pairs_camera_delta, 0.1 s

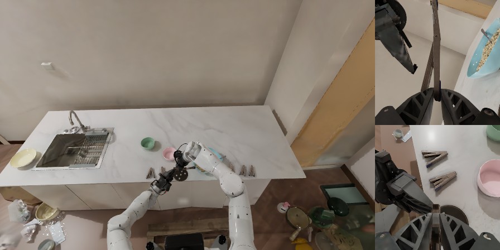R -76 277 1224, -49 52 70, 22 -70 68, 8. L -96 316 1262, 66 -68 33, 42 69 58, 8. Camera 1250, -2 -69 -72

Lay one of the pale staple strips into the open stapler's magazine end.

R: position x=+0 y=+2 z=+1 rotation rx=+0.0 ry=+0.0 rz=-0.2 grip=-5 | L: position x=+1 y=-1 z=+0 rotation rx=-0.1 ry=+0.1 rz=-0.1 grip=-8
